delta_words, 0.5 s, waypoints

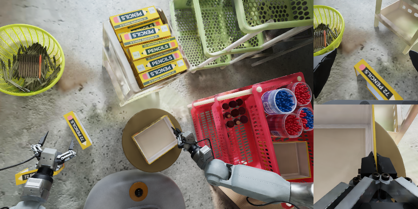R 352 904 -3, -38 68 62, 85 0 53, 2. L -149 842 -31, 17 58 79, 98 2 -22, 92. Camera 1253, 28 95 12, 96 -28 0

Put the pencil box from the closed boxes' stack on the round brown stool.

R left 1 down 9 near 1 tipaway 0 close 2
